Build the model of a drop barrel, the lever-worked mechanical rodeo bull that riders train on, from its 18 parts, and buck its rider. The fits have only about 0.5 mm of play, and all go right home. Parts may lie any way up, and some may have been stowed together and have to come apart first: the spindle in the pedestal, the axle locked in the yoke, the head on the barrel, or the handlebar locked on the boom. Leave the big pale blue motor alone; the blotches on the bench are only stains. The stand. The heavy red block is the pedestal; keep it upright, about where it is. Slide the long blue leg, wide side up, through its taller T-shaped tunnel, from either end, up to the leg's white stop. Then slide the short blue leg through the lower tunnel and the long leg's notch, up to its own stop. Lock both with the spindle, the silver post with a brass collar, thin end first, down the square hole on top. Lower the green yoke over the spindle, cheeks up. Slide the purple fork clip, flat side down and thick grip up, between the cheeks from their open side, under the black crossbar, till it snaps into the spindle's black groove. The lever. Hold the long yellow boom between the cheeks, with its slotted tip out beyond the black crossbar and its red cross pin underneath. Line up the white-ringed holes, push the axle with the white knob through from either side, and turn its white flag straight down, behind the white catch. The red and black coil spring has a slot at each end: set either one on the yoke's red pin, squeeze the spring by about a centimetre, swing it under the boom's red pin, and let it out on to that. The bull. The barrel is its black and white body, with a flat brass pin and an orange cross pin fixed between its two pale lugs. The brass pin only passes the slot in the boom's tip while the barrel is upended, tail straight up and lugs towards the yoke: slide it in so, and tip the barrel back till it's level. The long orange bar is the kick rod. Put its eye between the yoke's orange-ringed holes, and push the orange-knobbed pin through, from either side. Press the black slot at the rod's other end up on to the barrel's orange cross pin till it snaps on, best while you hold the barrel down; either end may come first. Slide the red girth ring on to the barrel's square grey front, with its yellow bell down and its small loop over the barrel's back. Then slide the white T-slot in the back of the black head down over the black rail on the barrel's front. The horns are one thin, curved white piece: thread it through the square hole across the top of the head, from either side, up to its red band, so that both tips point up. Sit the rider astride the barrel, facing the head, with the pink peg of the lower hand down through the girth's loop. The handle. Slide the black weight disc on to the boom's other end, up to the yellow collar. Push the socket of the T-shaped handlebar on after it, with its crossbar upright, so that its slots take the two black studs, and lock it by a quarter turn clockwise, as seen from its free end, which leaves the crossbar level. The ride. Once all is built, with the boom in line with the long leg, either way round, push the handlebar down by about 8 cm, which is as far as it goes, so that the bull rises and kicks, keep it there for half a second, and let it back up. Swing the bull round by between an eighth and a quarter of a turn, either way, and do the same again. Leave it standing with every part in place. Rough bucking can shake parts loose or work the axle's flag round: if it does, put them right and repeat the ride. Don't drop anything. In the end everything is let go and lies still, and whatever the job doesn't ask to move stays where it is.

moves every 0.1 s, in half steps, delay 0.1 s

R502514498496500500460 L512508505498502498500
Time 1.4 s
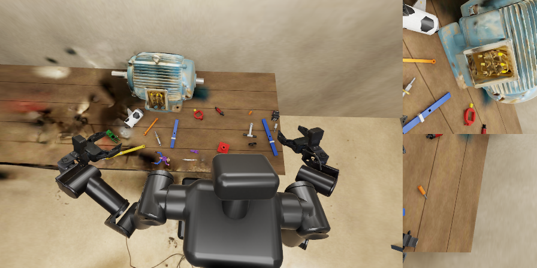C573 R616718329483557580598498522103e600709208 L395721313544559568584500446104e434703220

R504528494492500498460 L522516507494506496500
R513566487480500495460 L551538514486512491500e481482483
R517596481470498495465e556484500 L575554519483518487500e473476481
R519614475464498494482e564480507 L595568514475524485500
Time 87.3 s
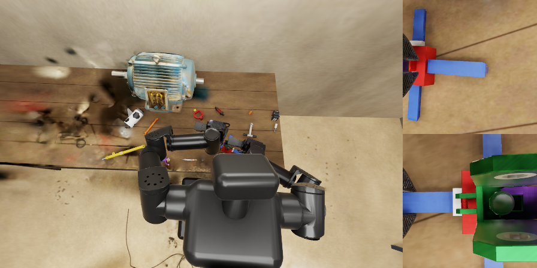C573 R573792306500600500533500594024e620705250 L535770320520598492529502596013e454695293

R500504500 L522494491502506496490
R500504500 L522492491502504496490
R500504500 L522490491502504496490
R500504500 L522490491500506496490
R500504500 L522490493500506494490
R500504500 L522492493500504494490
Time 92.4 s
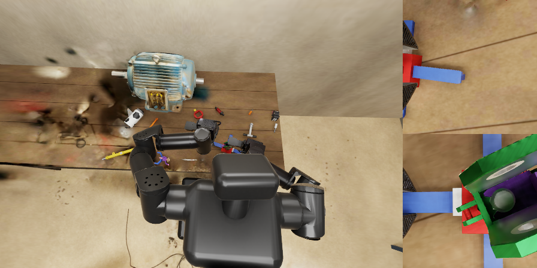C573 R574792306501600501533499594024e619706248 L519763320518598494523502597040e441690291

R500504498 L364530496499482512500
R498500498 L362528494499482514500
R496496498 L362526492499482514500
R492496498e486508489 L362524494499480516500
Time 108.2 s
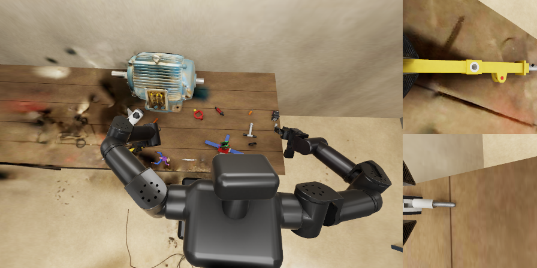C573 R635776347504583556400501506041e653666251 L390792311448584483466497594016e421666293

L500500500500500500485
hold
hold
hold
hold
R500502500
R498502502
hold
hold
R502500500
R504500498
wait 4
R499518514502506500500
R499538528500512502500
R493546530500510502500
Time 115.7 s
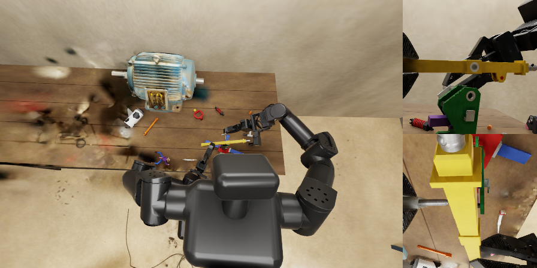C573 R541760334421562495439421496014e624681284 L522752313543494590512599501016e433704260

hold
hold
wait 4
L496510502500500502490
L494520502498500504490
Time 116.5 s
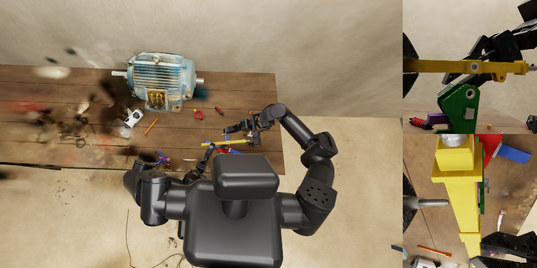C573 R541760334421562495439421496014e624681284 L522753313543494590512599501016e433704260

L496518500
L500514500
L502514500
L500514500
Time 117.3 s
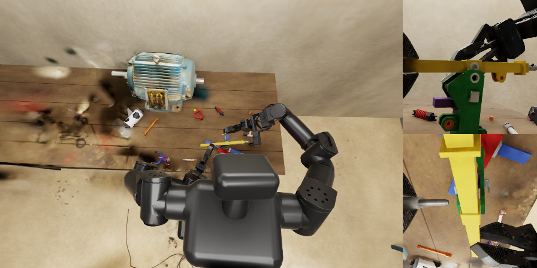C573 R541760334421562495439421496014e624681284 L522758313543495590511599500016e435705260

L500508500
L500516500502498498490
L500520500
L502522498
L500512500
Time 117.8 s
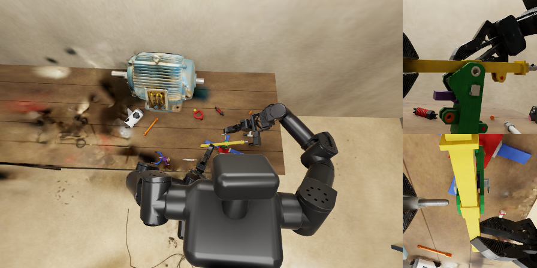C573 R541760334421562495439421496014e624681284 L522761313543494590512599501016e436706259

Le503504488
Le500504490
L496504498
hold
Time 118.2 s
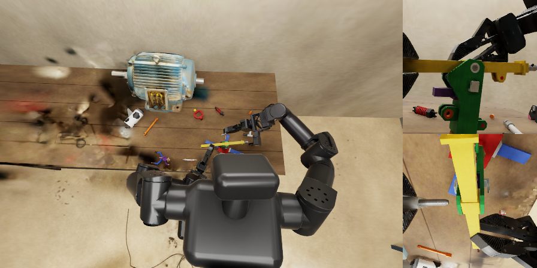C573 R541760334421562495439421496014e624681284 L522762313543494590512599501016e437707258

hold
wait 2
R502500492
R503500484500500504490
R505500486
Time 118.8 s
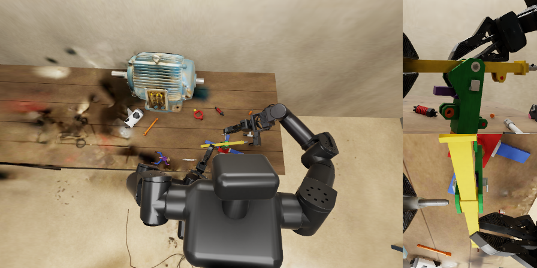C573 R541760333421561495439421495014e625681283 L522762313543494590512599501016e437707258

R506500492
R504498496
R502500494
R500502494
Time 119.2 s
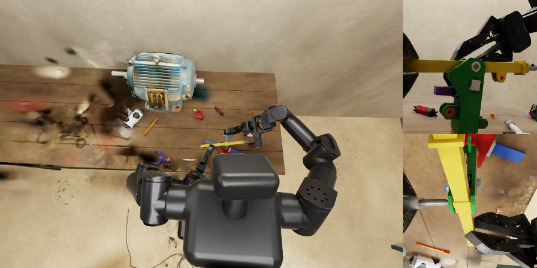C573 R541759331420560495440420496014e627681282 L522762313543494590512599501016e437707258

R500502496
R498502498
R498504500
R498504500
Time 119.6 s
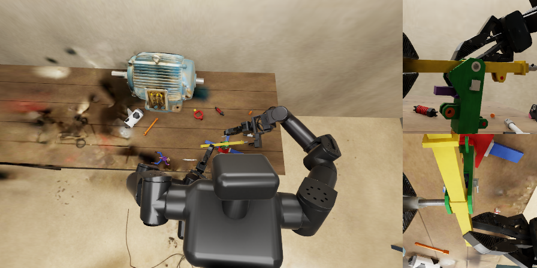C573 R541760331420560495440420496014e627681281 L522762313543494590512599501016e437707258

R496504498
R496506498
R496506498
R498502498
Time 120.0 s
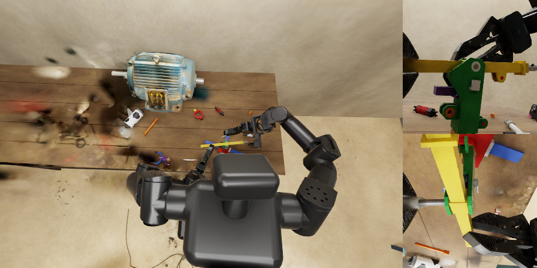C573 R541760331420560495440420496014e627682281 L522762313543494590512599501016e437707258

R500500498
R502500498
R504498498
R504500498
R502500498
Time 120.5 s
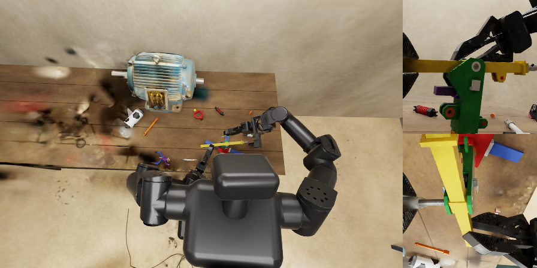C573 R541760331420560495440420496014e627682281 L522762313543494590512599501016e437707258

R500500492
R501502488
R500502490
R500502496
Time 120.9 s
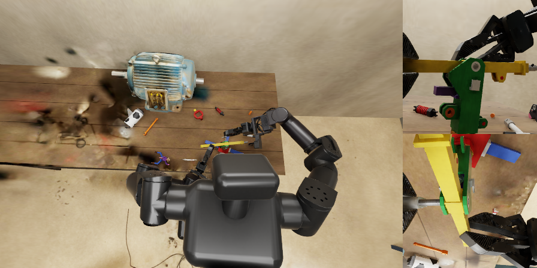C573 R541760330420560495440420496014e628682280 L522762313543494590512599501016e437707258

hold
hold
R501500484500498500490
R503500470500494500490
R501500466498494492490
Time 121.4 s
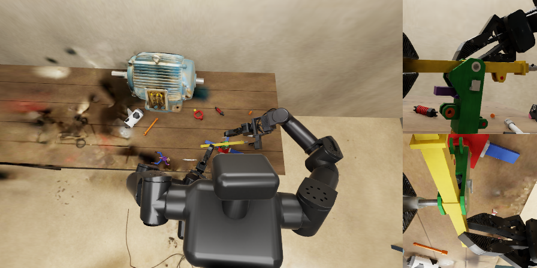C573 R541760328420560495440420495014e629682279 L522762313543494590512599501016e437707258

R503500472499496486490
R503498478501498478490
R503498482503500470490
R501498488503498482490
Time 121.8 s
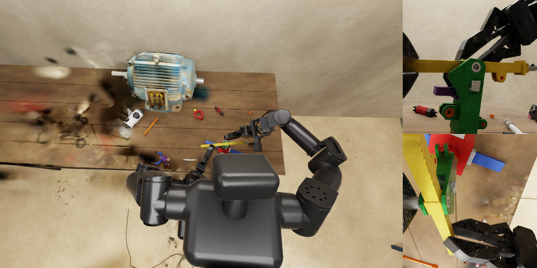C573 R542760323429570494430429494014e632681277 L522762313543494590512599501016e437707258

R498498490
R498498496
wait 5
R500500496501498486490
R500502498501498470490
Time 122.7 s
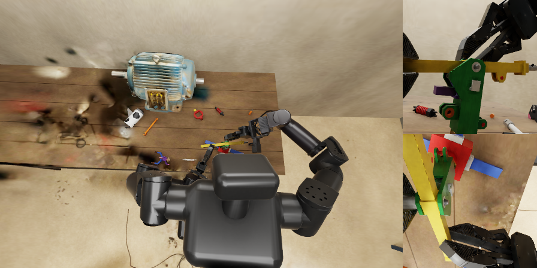C573 R542760322435575494425434493014e632680277 L522762313543494590512599501016e437707258

R498502498504498464490
R498502498504498464490
R498502498504498464490
R498502498504498464490
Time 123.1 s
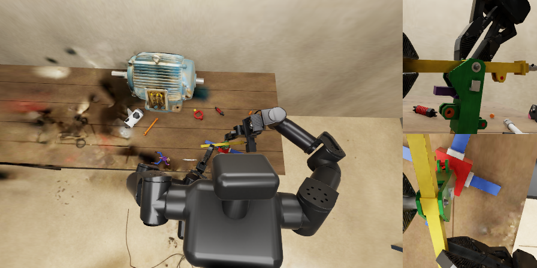C573 R542760322456590495411456492014e629680281 L522762313543494590512599501016e437707258

R498502498506498464490
R498502498506500464490
R498502498504500464490
R498502498504498464490
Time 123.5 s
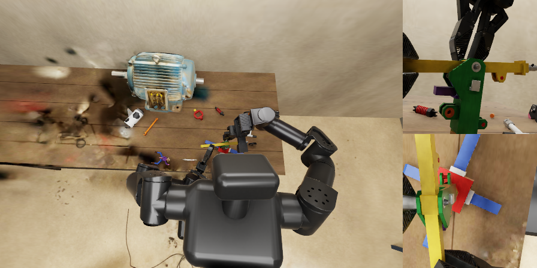C573 R543760322481598498402481491014e623680286 L522762313543494590512599501016e437707258

R498502500504498464490
R500502500504500462490
R500502500501500478490
hold
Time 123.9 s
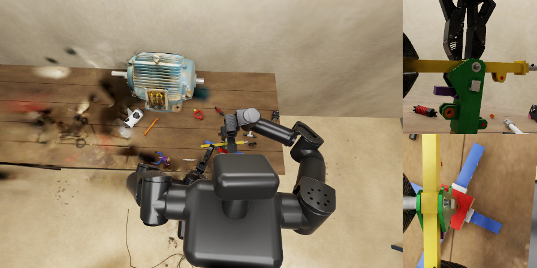C573 R543760322506600500401506490014e613681291 L522762313543494590512599501016e437707258

hold
hold
hold
R500502500500502500514
R500500500500500500510
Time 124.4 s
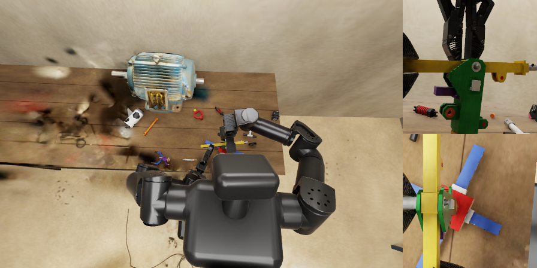C573 R543760322507600500401507490014e612681292 L522762313543494590512599501016e437707258

R500500500500500500508
hold
hold
hold
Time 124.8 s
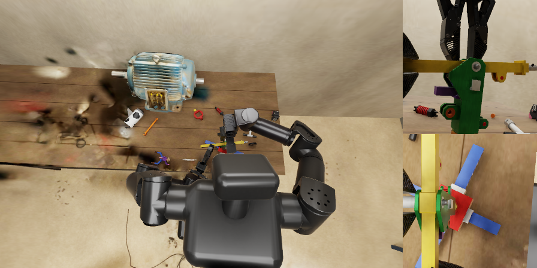C573 R542760322507600500401507490022e612681292 L522762313542494590512599501016e437707257

hold
L502504498502498492490
L502510498503498486490
L502508498502498492490
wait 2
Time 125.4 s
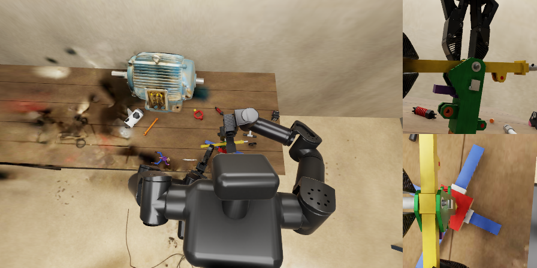C573 R543760322507600500401507490022e612681292 L522763313541490591517598503016e439708256

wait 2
R500494500
R500486500
R498466500
R498450504e511464519
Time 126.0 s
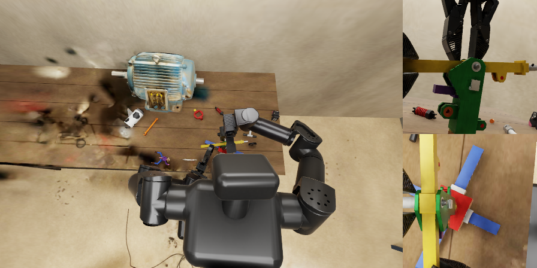C573 R543757322508600500401508490022e612680293 L522763313541490591517598503016e439708256

R490470544512492507500e505460524 L500500502500506500490e488496489
R490496586524484509500 L500500508500510500490e482492495
R498528600527476513529 L495502516500520500490
R500546602529470515529 L499500524500532500490
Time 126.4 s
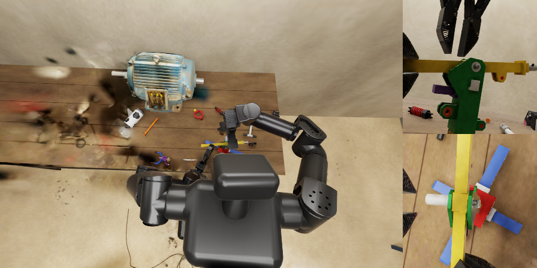C573 R540755333500599511402503482026e613675296 L522763314546490588518598502016e436707257

R512560595527470513521 L499500530502536502490
R516564591525468515507 L501500530502538502490
R522564587523466515500 L503500530502538502490
R528562585525466513500 L505500530502538502490
